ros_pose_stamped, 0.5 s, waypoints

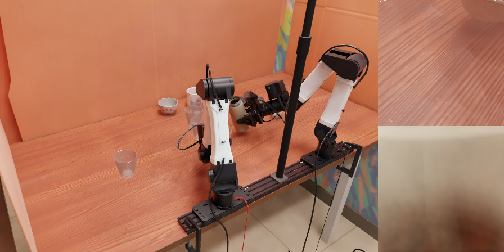R 317 -80 102, 65 64 -41, 75 -62 22, 66. L 283 48 36, 53 -77 -34, -82 -57 0, 71. Camera -588 741 782, 73 -45 -52, -53 -85 0
right_pose: {position: {x: 0.3167, y: -0.0803, z: 0.1020}, orientation: {x: -0.734, y: -0.410, z: -0.522, w: 0.141}}
right_gripper: {position: 0.0662}
left_pose: {position: {x: 0.2828, y: 0.0476, z: 0.0363}, orientation: {x: 0.725, y: -0.379, z: 0.508, w: 0.268}}
left_gripper: {position: 0.0707}

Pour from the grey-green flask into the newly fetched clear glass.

right_pose: {position: {x: 0.3038, y: -0.0435, z: 0.1304}, orientation: {x: -0.679, y: -0.551, z: -0.484, w: -0.030}}
right_gripper: {position: 0.0597}
left_pose: {position: {x: 0.2827, y: 0.0512, z: 0.0315}, orientation: {x: 0.734, y: -0.376, z: 0.503, w: 0.260}}
left_gripper: {position: 0.0647}
